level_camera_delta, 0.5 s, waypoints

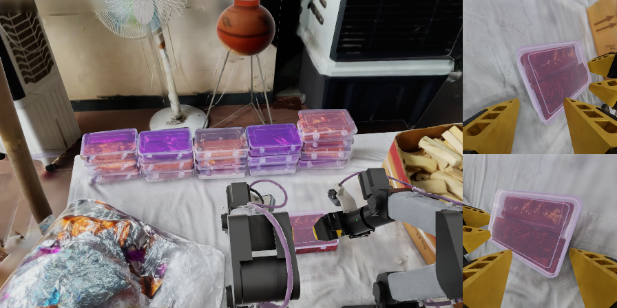R 261 803 585, -52 81 27, 83 41 39, 79. L 120 809 574, 57 73 38, 82 -52 -24, 60. Camera 855, 0 67 74, 100 0 0

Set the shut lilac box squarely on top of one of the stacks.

R500503505501500499501 L500496503503500500501
